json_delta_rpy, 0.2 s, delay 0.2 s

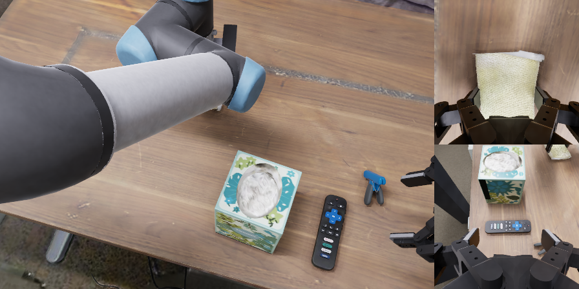R 413 -200 192, 6 57 -82, 99 -11 0, 85. L 653 181 18, -1 0 -100, -98 -18 1, 69. Camera 150 -2 759, 46 13 -88, 26 -97 0

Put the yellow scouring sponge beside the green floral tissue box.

{"left": {"position": {"x": 0.0, "y": 0.2, "z": 15.3}}}
